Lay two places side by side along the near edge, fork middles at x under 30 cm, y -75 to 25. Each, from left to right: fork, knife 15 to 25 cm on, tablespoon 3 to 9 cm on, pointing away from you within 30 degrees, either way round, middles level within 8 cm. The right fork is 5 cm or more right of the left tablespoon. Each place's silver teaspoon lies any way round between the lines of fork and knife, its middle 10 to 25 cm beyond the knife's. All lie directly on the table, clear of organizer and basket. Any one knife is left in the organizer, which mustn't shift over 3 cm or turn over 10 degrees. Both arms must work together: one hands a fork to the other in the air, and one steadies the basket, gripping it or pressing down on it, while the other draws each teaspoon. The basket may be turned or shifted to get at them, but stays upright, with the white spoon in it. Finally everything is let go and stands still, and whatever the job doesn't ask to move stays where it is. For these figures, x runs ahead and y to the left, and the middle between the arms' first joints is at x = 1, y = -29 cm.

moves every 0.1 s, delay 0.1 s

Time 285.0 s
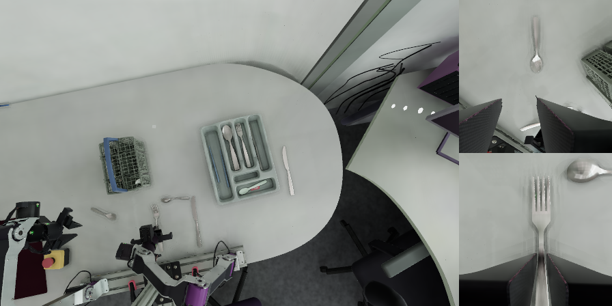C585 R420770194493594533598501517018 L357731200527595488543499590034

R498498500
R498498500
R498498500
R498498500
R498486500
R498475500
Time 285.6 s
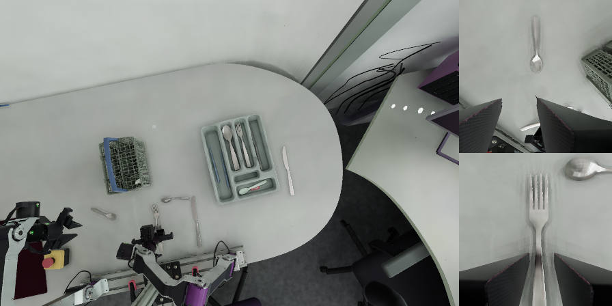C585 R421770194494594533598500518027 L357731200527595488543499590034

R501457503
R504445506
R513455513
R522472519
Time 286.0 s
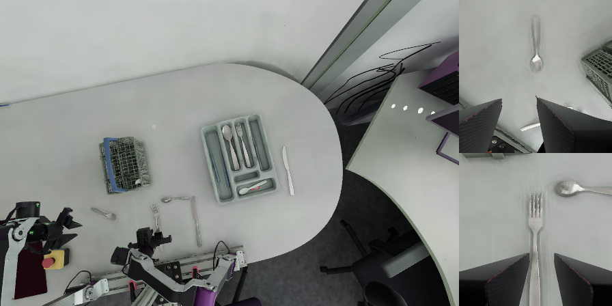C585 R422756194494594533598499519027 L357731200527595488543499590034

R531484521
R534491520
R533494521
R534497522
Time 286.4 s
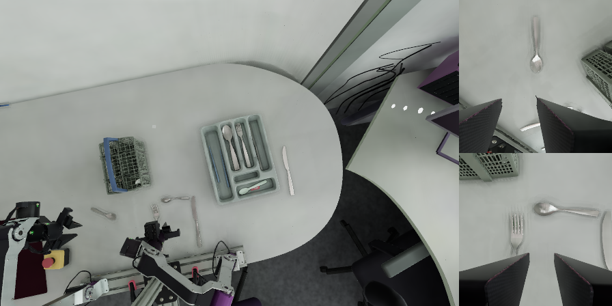C585 R433750202493594533598500520027 L357731200527595488543499590034

R522498514
R521498514
R525498518500499501500
R532498524
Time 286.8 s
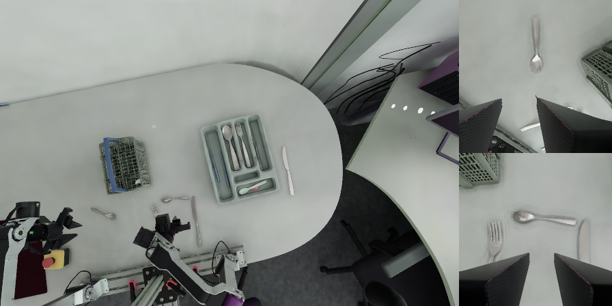C585 R443750208493594533598500520027 L357731200527595488543499590034

R521498515
R521499515
R525499519
R532498525
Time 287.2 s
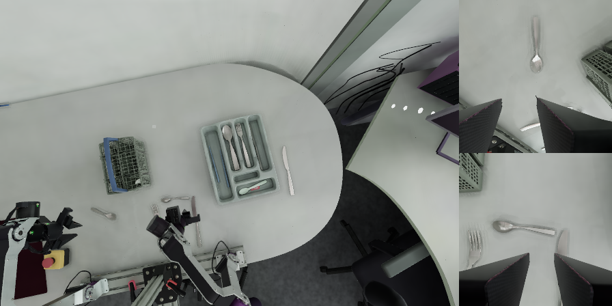C585 R452750215493594533598500521027 L357731200527595488543499590034

R520498516
R520499516
R524499519
R532499524
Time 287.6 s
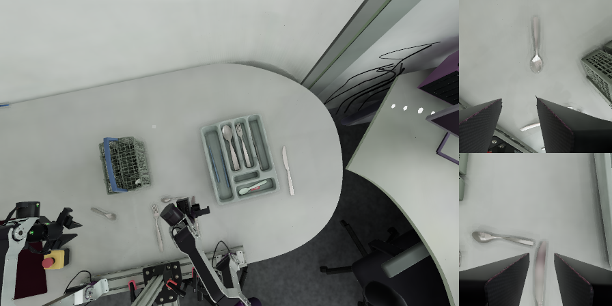C585 R461750223493594533598500521027 L357731200527595488543499590034

R521499516
R521499516
R524500520
R532500525
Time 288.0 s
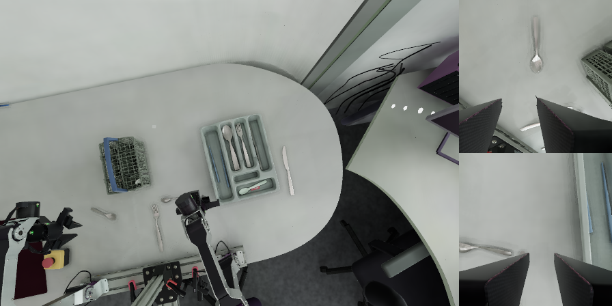C585 R470750229492594533598500521027 L357731200527595488543499590034

R520500516
R520499517500501500500
R524499520
R532499526
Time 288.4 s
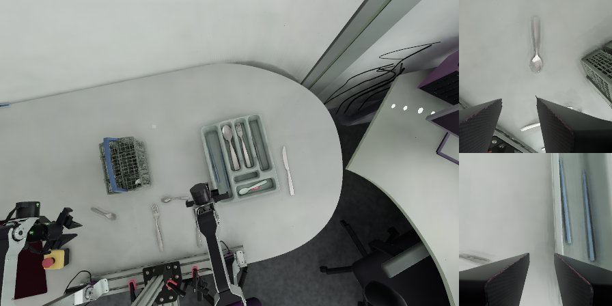C585 R479750236493594532598500522027 L357731200527595488543499590034

R521500517
R520500517
R525500520
R532499525
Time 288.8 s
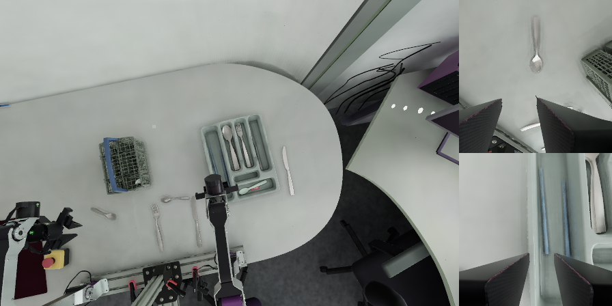C585 R488750243493594532598500522027 L357731200527595488543499590034

R521499517
R520499517
R525500521
R533500525
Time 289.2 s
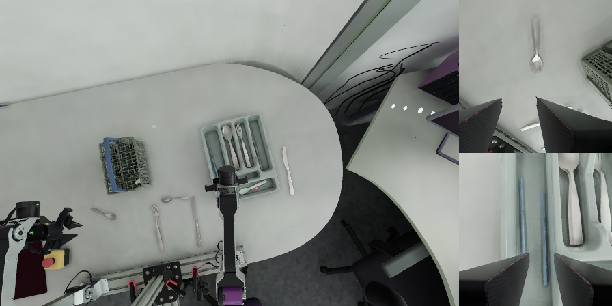C585 R497750251493594533598500522027 L357731200527595488543499590034

R522500517
R521500516
R525500519
R529500522501500500500
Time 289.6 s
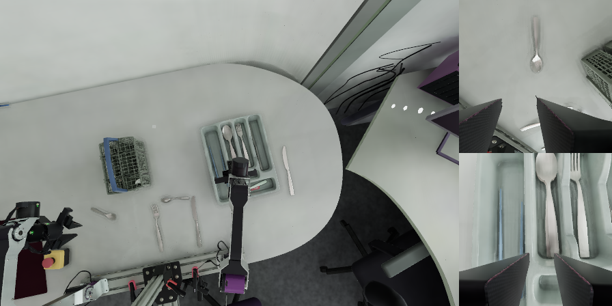C585 R506751258493594533598500521027 L357731200527595488543499590034

R522500516
R517501513
R515502512
R515503510
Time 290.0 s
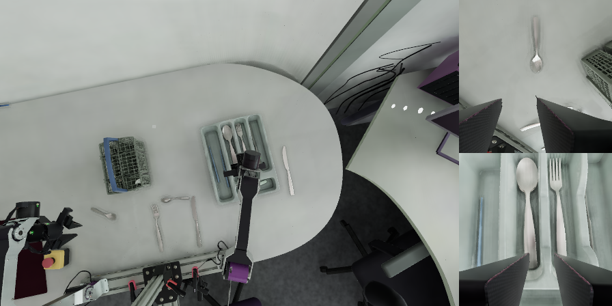C585 R514751264493594534598500522027 L357731200527595488543499590034

R512502508
R510501507
R508501506
R508501505
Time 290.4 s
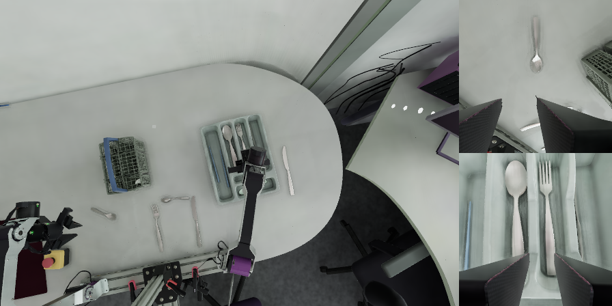C585 R518752268493594534598500521027 L357731200527595488543499590034

R508501504
R508500504
R507500504
R504500502
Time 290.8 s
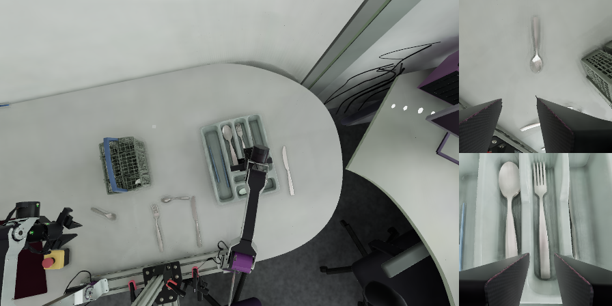C585 R520753269493594534598500521027 L357731200527595488543499590034

R503499501
hold
hold
hold
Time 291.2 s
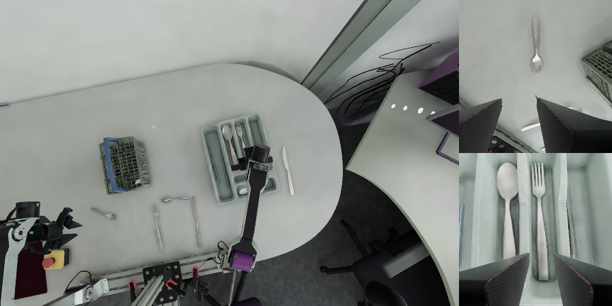C585 R521753270493594534598500521027 L357731200527595488543499590034

hold
hold
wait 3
R498509503500499500500
R497518507500497500500
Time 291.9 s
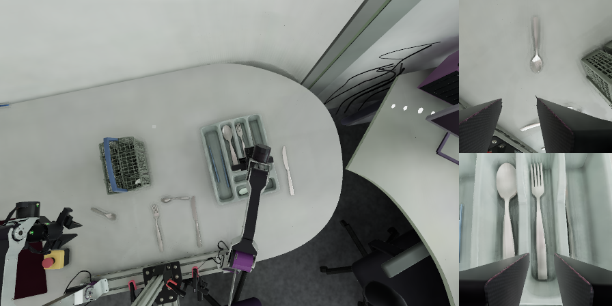C585 R521753270493594534598500521027 L357731200527595488543499590034

R496526509499496501500
R496528508499497501500
R496525507499498500500
R496520506499498500500
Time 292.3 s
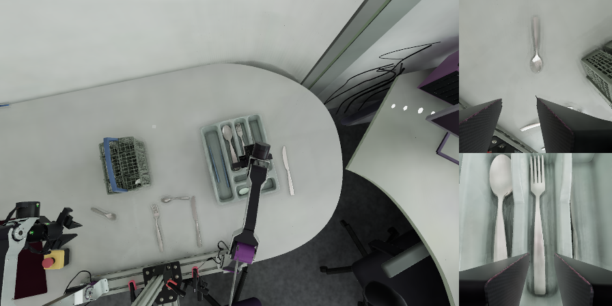C585 R521761273491594534597500524027 L357731200527595488543499590034

R496515504
R497512504
R497509504
R496509503
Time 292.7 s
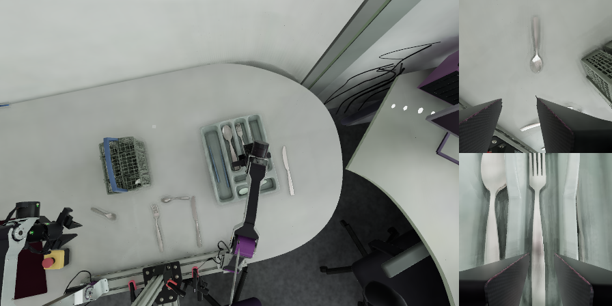C585 R521767274491594532597501525027 L357731200527595488543499590034

R496508503
R497508503500499500500
R497509503
R497507503
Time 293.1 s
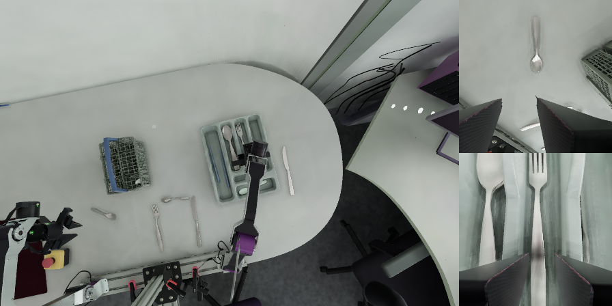C585 R521769275491594532597501526027 L357731200527595488543499590034

R497504502
R497501501
R498500501501499500473
R498499501501499500473
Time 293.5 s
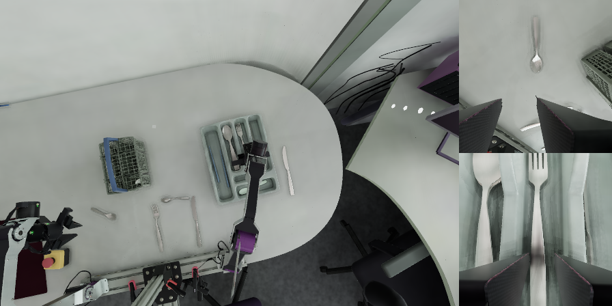C585 R520771276490594532597501526021 L357731200527595488543499590034

R498499502501500499485
R498500501500500499486
R498500501500499500486
R497499501
R498500501
R498499502
R498499502
R498500501
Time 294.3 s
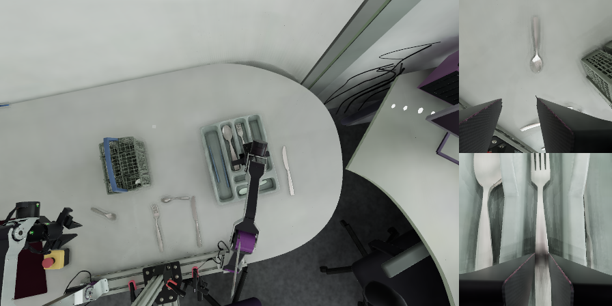C585 R520771276490594532596501527015 L357731200527595488543499590034

R498500501
R498500501
hold
R498500501
hold
hold
R498500501
R498500501
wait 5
R499490500
R499480500
R500467502
R501458503
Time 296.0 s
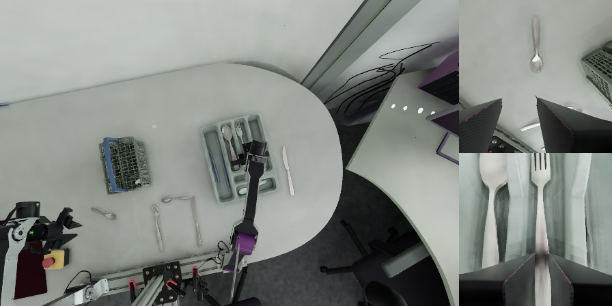C585 R520767275490595531596502527015 L357731200527595488543499590034

R502460503503501499490
R496464496503499500490
R490467488502497500490
R488470485501496500490
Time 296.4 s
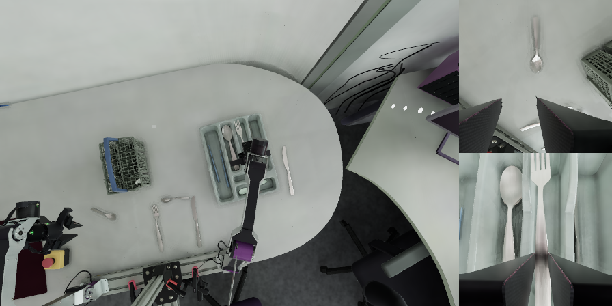C585 R518754274490594532596501529015 L357731200527595488543499590034

R483480480502495501490
R479490474502494501490
R476495469501493501490
R484496479501495501490
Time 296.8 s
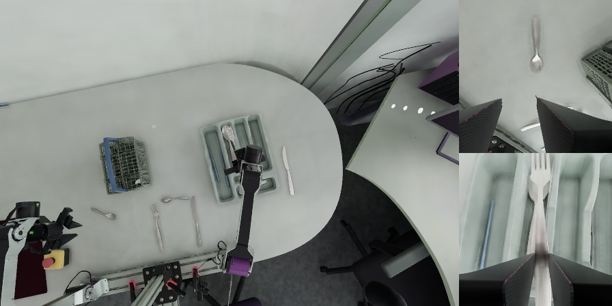C585 R511748266486594532593501537015 L357731200527595488543499590034

R484496479501495501490
R481497475502494501490
R475496470501493501490
R484496479501496501490
